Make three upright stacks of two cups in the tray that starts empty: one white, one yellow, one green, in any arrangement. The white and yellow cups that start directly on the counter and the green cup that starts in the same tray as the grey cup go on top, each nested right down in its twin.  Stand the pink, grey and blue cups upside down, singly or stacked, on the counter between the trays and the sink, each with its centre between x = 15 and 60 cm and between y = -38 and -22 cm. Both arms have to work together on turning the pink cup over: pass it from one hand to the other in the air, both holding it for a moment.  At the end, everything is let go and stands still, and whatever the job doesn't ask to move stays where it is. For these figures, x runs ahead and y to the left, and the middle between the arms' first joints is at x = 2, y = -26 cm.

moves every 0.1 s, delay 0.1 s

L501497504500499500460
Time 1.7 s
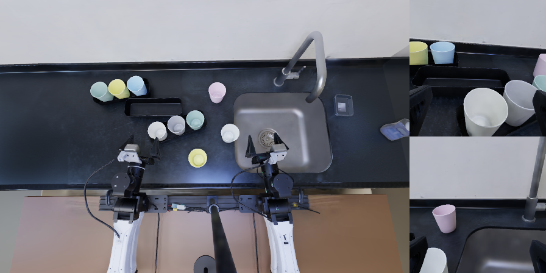C577 R549673290487508599599507512095 L440677288514512598599491488095

L502493508500497499460
L508490518498495498460
L513481526499493497478
L524481534494494497487
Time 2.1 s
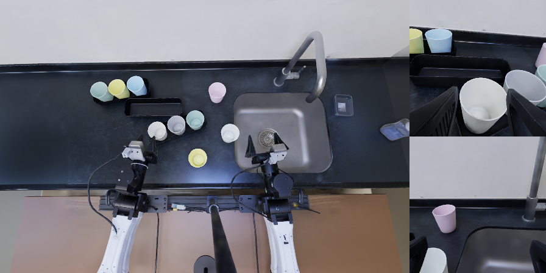C577 R549673290487508599599507512095 L443684290514524596599491488041

L530479541491494497500
L540483547485495498500
L547491550480496499500
L551496549476496500500
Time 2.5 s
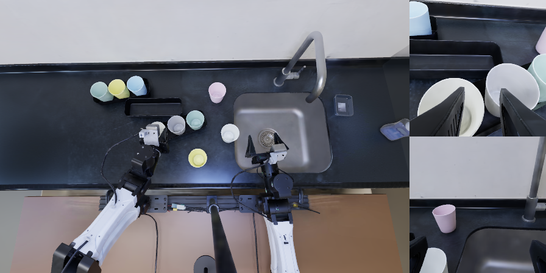C577 R549673290487508599599507512095 L455687301514546588599491489033

L551504545472497502500
L549508541469497503500
L548513537467497504500
L546515532468498504500
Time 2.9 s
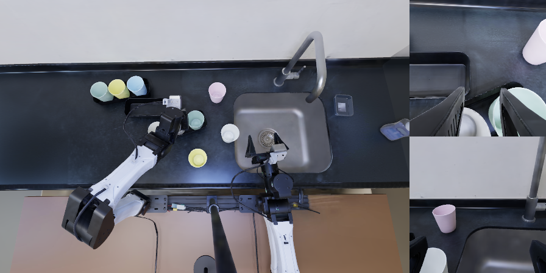C577 R549673290487508599599507512095 L474686320512567573599490492033

L544515527468499504500
L540515521470500504500
L537513519472500504500
L531512515477501503500
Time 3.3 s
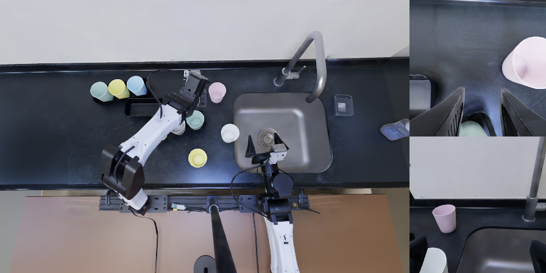C577 R549673290487508599599507512095 L490686337511583555599490496033

L527510512481501503500
L519509507487501502500
L516506506492501500500
L508508497494500501500
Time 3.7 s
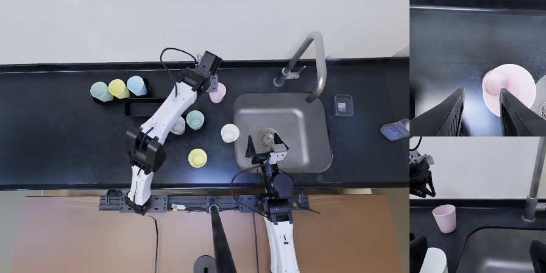C577 R549673290487508599599507512095 L499685348511588546599489497033

L505508495495500501500
L503509492495500501500
L504508494495501501500
L504508495496501501500
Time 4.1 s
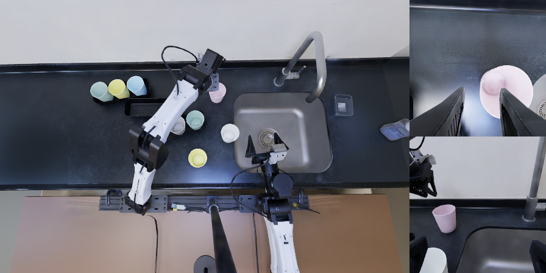C577 R549673290487508599599507512095 L499685348511588545599489497033

L505508495496501501500
L504508494497501501500
L502506496
L501502498
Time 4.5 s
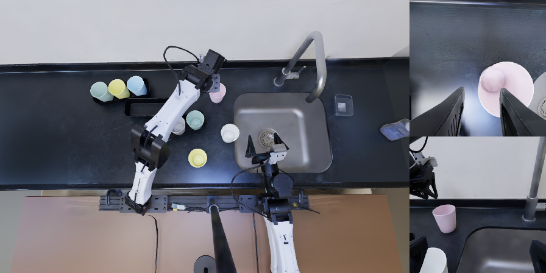C577 R549673290487508599599507512095 L500687347511590543599490496033

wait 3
L502510504501499499500
L504521508502499498500
L505532509502499498500
L505540510502500498500
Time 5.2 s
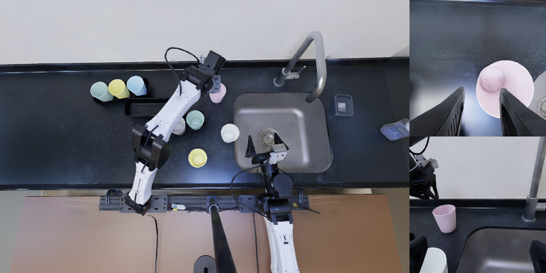C577 R549673290487508599599507512095 L501690347511590542599490497033

L503535507501500499500
L501527503501500499500
L500514503
L500506504
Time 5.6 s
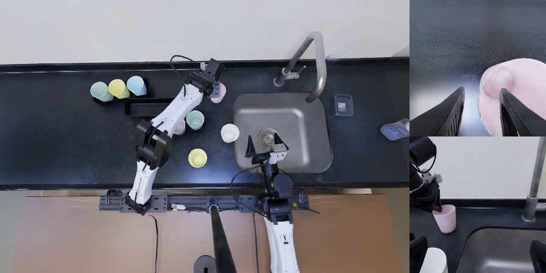C577 R549673290487508599599507512095 L501701346510591540599490497033

L501499506503500499500
L501499505503500499500
L500499505
L500499504
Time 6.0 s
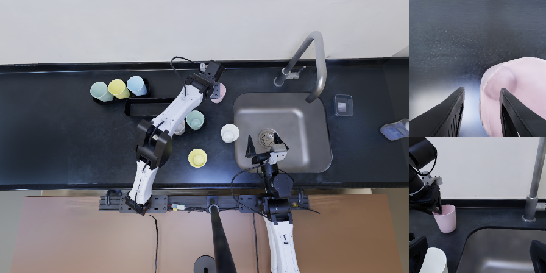C577 R549673290487508599599507512095 L501701346510591540599490497033

L500500503
L499500502
L499499501
L499498501
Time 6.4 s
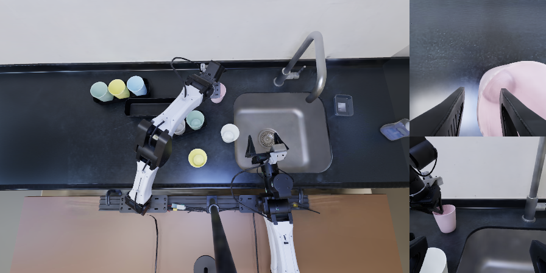C577 R549673290487508599599507512095 L502702347511590542599489497033

L499498500
L499497500
L499497500
L499497500
L499497500
L500497500
L500497499500500500467
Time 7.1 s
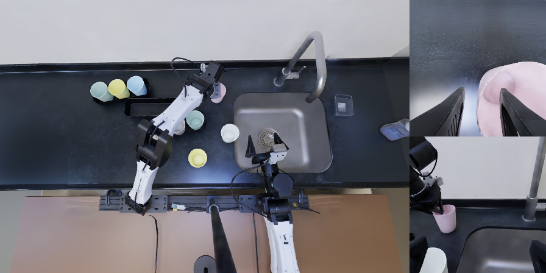C577 R549673290487508599599507512095 L502702347511590542599489497033

L500496500500500500467
R493496502498496505500 L500496500500500500487
R487492505496492510500 L500496500500500500495
R470483511488480524500 L500497500500500500495
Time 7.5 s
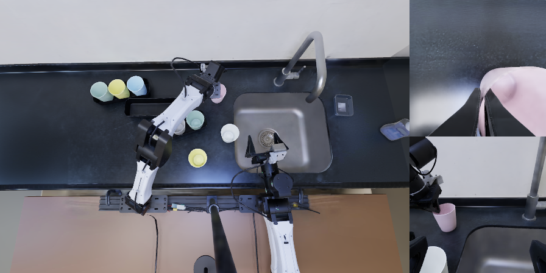C577 R548675290486511598599508513095 L502702347511590542599489497006

R456464515483471538500 L500497500500500500495
R451448522480468547500 L502486499500500497495
R448443525477467551500 L504475498499501494495
R450442526476468551500 L505447492499502474495
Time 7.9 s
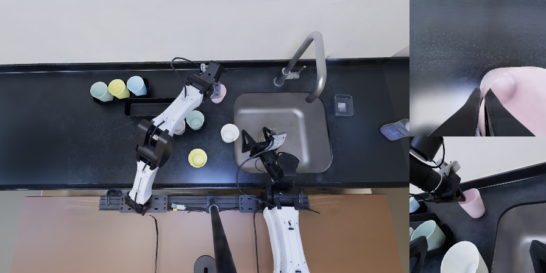C577 R540674297461530587587544524095 L502702347511590541599489496006

R452442527475468550500 L506419488500503453495
R453440528476469548500 L486405481501500438495
R453437530479469546500 L474402481504498431495
R446441530479471544500 L467417474501498429495
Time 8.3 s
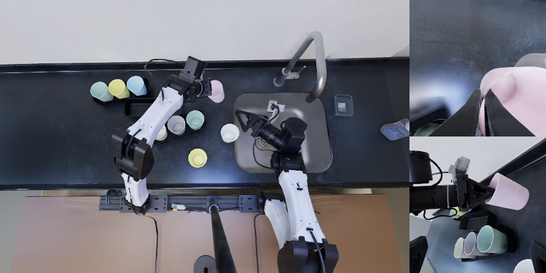C577 R528663309428526564548585520095 L496685340543582539589454499006

R439447529478472543500 L468431467497502429495
R432460520482477534500 L469442463496504433495
R434469515486484525500 L467444462498505438495
R448476505494489514500 L473445468502503447495
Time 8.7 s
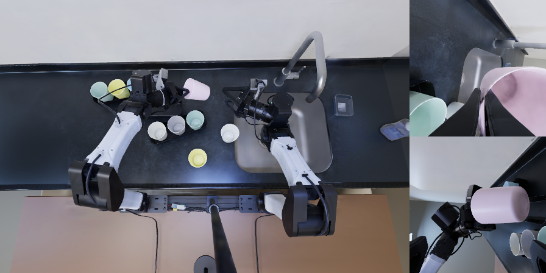C577 R509656320409508541509600501095 L478672330579544543542410514006

R462482502499493507500 L478446474506502455495
R482486504502498503500 L487450480510501465495
R492490505502501502500 L491455481512501471495
R496491506502502502500 L500470484509501480495
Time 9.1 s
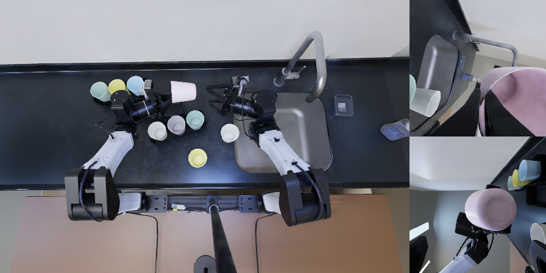C577 R498653319405503531502600497095 L470663323588507548499401517006

R497492506502502502500 L507485488506501488495
R497492505 L508496493503502493495
R497493505 L506503496501501496495
R497494504 L504504498
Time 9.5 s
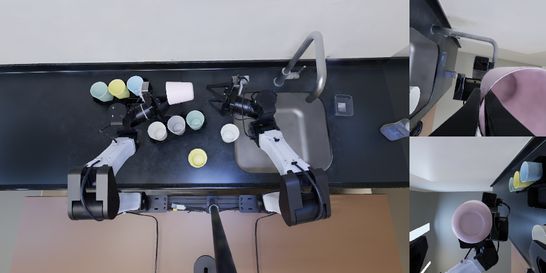C577 R498653319405502532501600497095 L471658321588497547490401512006

R498495503 L503504498
R499497502 L503505498
R500498501 L503506498
L503506499
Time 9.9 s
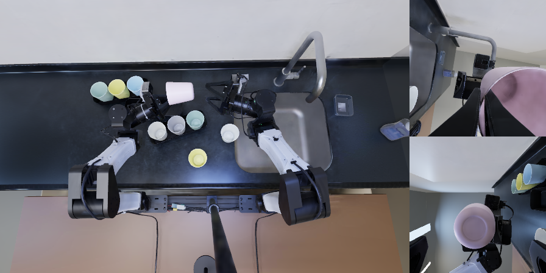C577 R497651320405501533500600499095 L471658320588495547488401512006

L501503500
hold
hold
hold
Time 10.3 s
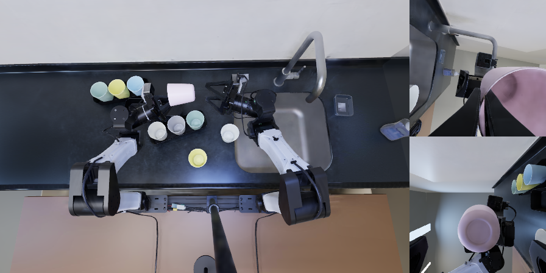C577 R497651320405500533500600499095 L472659320588495546488401512006

hold
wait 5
R491499501499496499500
R483497503499493499500
R472498503499493498500
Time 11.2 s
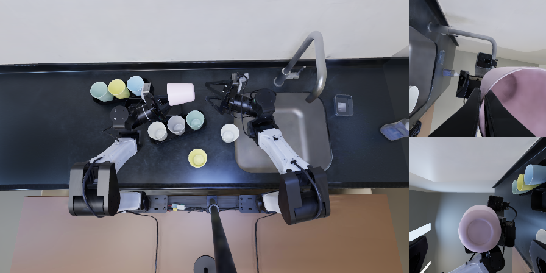C577 R496650321405500532500600500095 L472659320588495547488401511006

R467503502498495498500
R468509498497496498500
R471511499
R481512500
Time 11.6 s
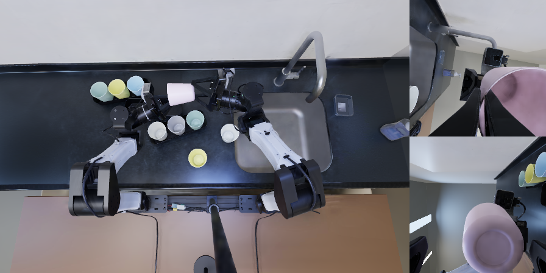C577 R485648321403500524500600500095 L472659320588495547488401511006

R487511500499501498500
R495509501
R499508503
R500507503
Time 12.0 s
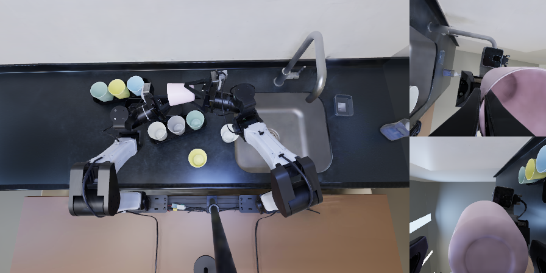C577 R481649320403500523500600499095 L472659320588495547488401511006

R500507503
R500507502
R500506502
R500506501
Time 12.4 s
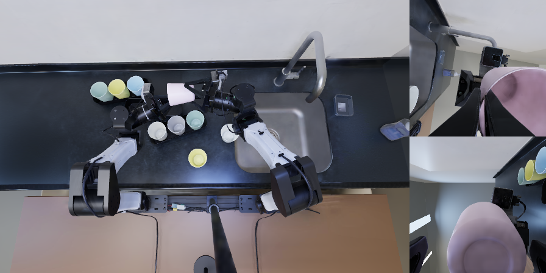C577 R481650320403501524500600499095 L472659320588495547488401512006

R500504501
R500503500
R500502500
hold
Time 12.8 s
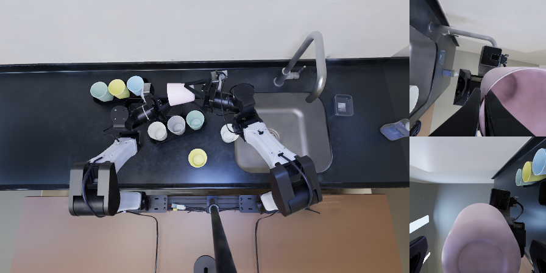C577 R481651320403502524501600499095 L472659320588495547488401512006

hold
R500500500500499500460 L500500500500500500521
R500500500500499500460 L500500500500500500521
R500500500500499500460 L500500500500500500516
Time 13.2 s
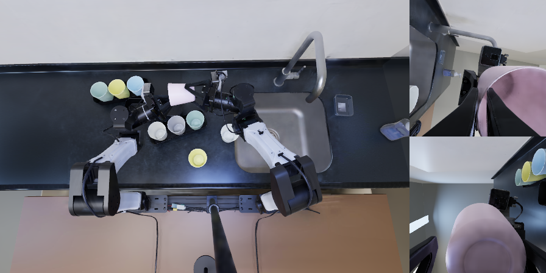C577 R481651320403502524502600499069 L472659320588495547488401512017

R500498499500499500460
R500497499501499501460
R500497499501500501460
R500496499
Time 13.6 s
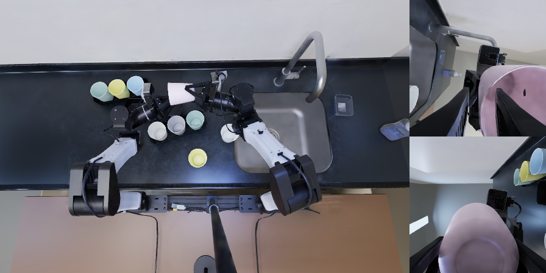C577 R481652321403502524502600498061 L472659320588495547488401512025

R500497499
R500497499
R500497499
R500497499
R500497499
R500498499
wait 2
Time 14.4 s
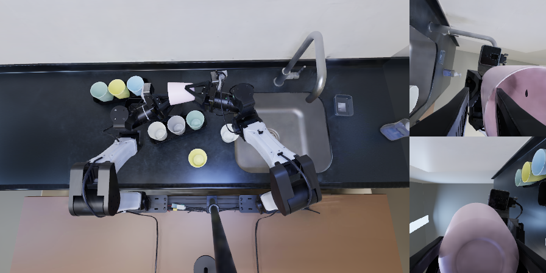C577 R481651321403502524501600499061 L472659320588495547488401512025

hold
hold
L491502499499501501507
L481504497499502501507
R510506499499499497490 L472514498498503506500
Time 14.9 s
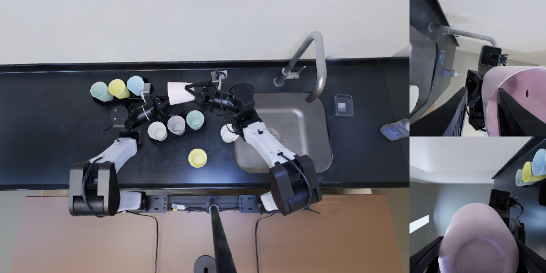C577 R481651321403501524501600499061 L471660320588495547488401512030

R520511499498498495490 L467522498497505511500
R528523504500499484490 L474522500498505516500
R534533508503500474490 L479512503501505519500
R533533514505500465490 L484504503503506521500
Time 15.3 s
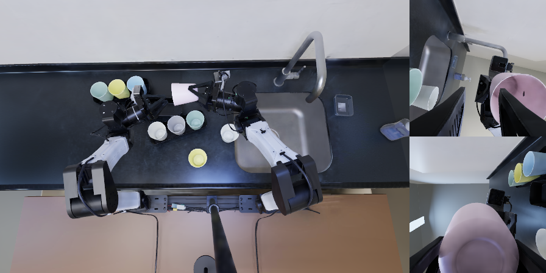C577 R485655322404509525508600498061 L460668322587507549498402518032

R532529516507500460490 L485503501503505523500
R536537520506500448490 L481510501500505529500
R543555524503501437490 L477519501497504535500
R548571527497502428490 L466529506494505548500
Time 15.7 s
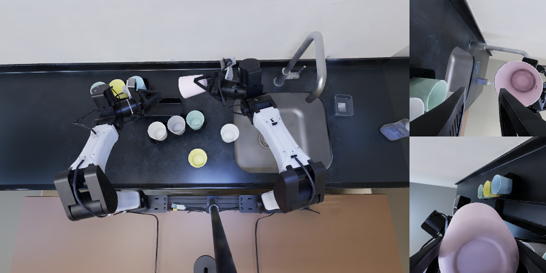C577 R491655332412536532542590511061 L454668327584527548523404514032

R552579525494502422490 L457543508489507558500
R549578524494502422490 L451543517490505564500
R545572523495501423490 L448536524492505566500
R535574520493499437490 L450528529494504567500
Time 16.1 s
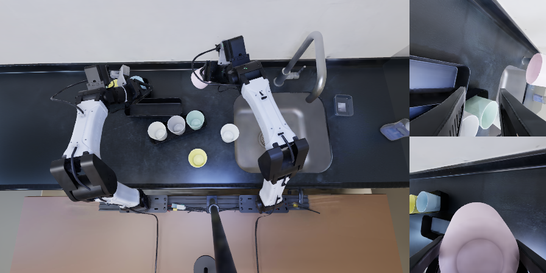C577 R499669348454579540588546511061 L441677336557568546570430517032

R528576518491499449490 L449522535496503568500
R523566506489499467490 L454520533497502562500
R517551498489499480490 L458517531498501555500
R515529491491499488490 L473513523498501538500
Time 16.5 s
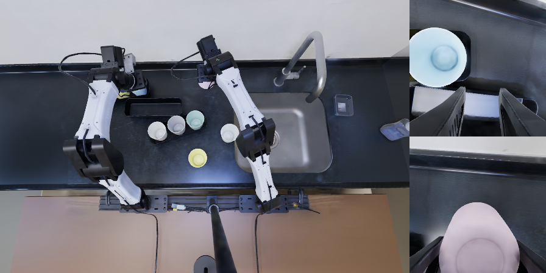C577 R500689357489592538599507512061 L430685348509590542598484514032

R511511492495499493490 L487507518499501523500
R510507492496499494490 L494499512501500512500
R510508491495499494490 L497493508502500506500
R510508491495499494490 L499491506502500503500
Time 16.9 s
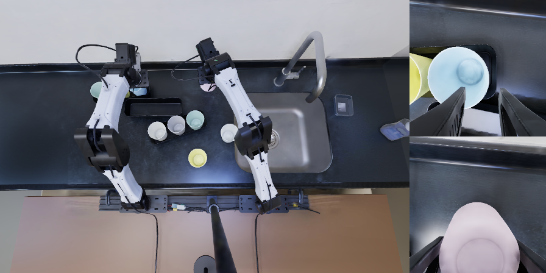C577 R501692357492593536599504511061 L426690352487591539599509512032

R510508491495499494490 L500491506
R508508492495499495490 L501492506
R507507494496500496490 L502492506
R504506497497500498490 L502494504
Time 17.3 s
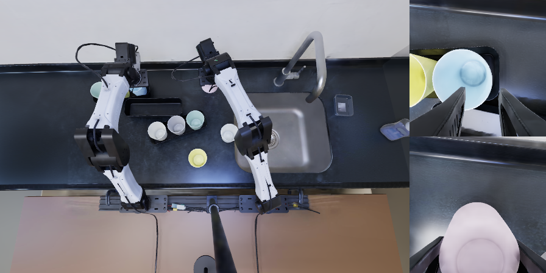C577 R502692356495594534599501512061 L425689353486590540599510512032

R502506498 L502498502
R501505499 L502502499
R501503500 L501503499
L500502499
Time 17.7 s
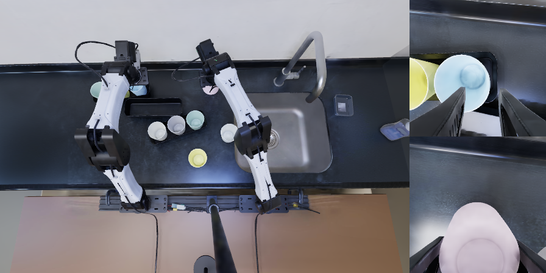C577 R503694355496595531599500512061 L425687354486590541599510512032

hold
hold
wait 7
R498507503502500499490 L501508506501500500500
R497515506504500499490 L502518512503500500500
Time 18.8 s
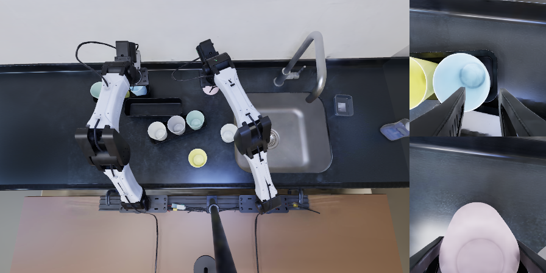C577 R503694355496595531599500512061 L425688354486590541599511512032

R498523506504500499490 L502528514503500500500
R498523506504500499490 L502536514504500500500
R498510505505500500490 L502537505501500500500
R498504502504500500490 L501532500499500500500
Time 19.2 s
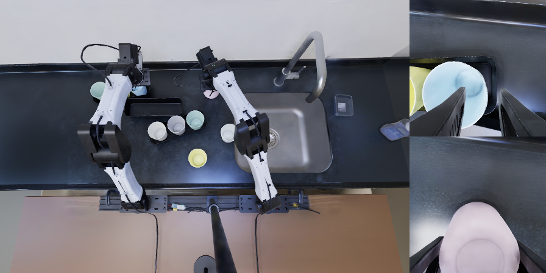C577 R504704355498595531599498512061 L426694356486590542599510512032

R500503497 L501519500
R500503496 L501511501
R500503496 L502509501
R500503495 L501510500
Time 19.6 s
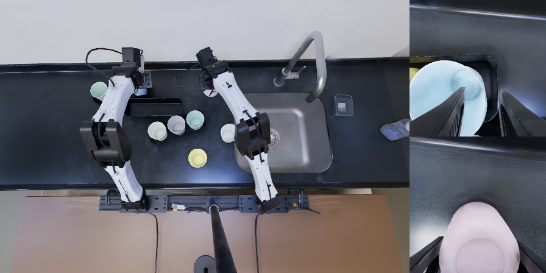C577 R503704356498594534599498512061 L426698356486590541599510512032

R500503494 L501510499
R500503494 L501509499
R500503495 L501505500
R500503495 L501503501
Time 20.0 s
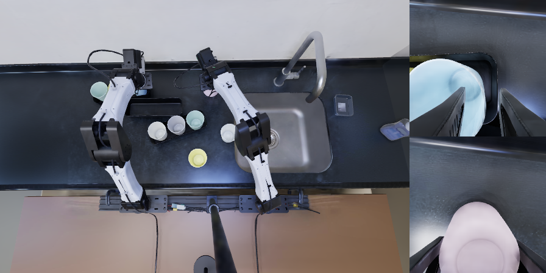C577 R503704356498594534599498512061 L426700356486590541599510512032

R500503495
R500503495
R500503495
R500503495
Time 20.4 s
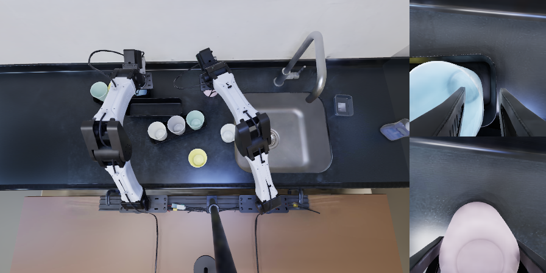C577 R503704356498594535599497512061 L426701356486590542599510511032

R500502496
R500502496
R500502497
R500502497
R500502497
R500502497
R500502497
R500502497
R500502497
R501501497
R501502498
R501501498
R501501498499500499515 L500500499499500500468
R501501498499500499515 L500499499499500500468
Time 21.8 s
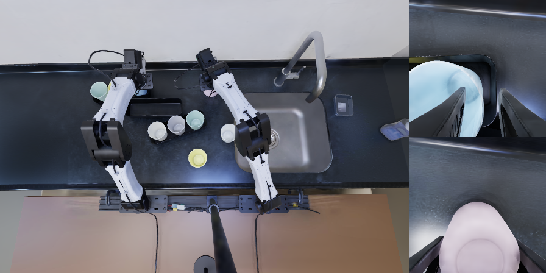C577 R503704356498594535599497512061 L426701356486590542599511511022

R501492496498500500514 L500499499499500500488
R498480503501500502500
R487453509506500512500
R477429514512500522500
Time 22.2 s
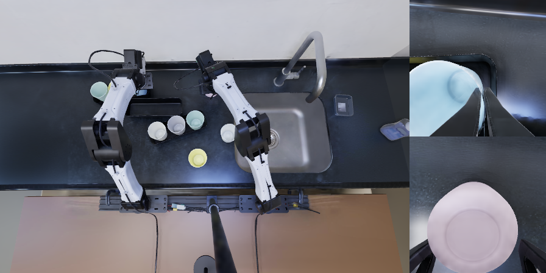C577 R505704350501597526599495513075 L426701356485590542599511512005

R471411506513501540500 L500491496498500500496
R469390498514502555500 L501483493497500500496
R474378490514504566500 L502469490495500500496
R479374494515506571500 L503456489495500500496
